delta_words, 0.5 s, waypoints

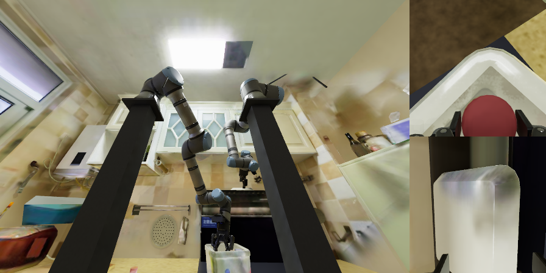R 334 -219 1113, 0 65 76, 0 76 -65, 87. L 86 190 878, -23 90 -36, -83 0 56, 60. Camera 305, 0 -55 83, 100 0 0

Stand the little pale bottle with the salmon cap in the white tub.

R right 0 open 1 L right 2 up 8 away 4 tipaway 0 close 1
